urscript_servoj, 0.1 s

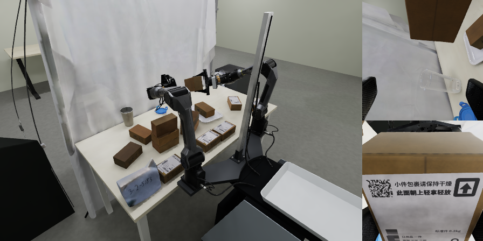R joints 2 87 -47 -71 -57 -16, 364 -104 308, 55 83 -10, 41 -16 90, 83. L joints -10 108 -80 90 -56 -2, 436 32 309, 35 -91 -23, -41 7 -91, 98. Camera -414 759 815, 60 -57 -56, -69 -73 0
servoj([0.0411, 1.5134, -0.8154, -1.2345, -0.9899, -0.2806]) # right
rq_move(42) # right
servoj([-0.1714, 1.8869, -1.3963, 1.5779, -0.9847, -0.0339]) # left
rq_move(4) # left

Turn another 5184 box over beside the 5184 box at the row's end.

servoj([-0.0867, 1.4667, -0.7602, -1.2784, -0.9838, -0.2296]) # right
rq_move(79) # right
servoj([-0.1030, 1.8698, -1.3085, 1.4407, -0.7069, 0.0859]) # left
rq_move(1) # left
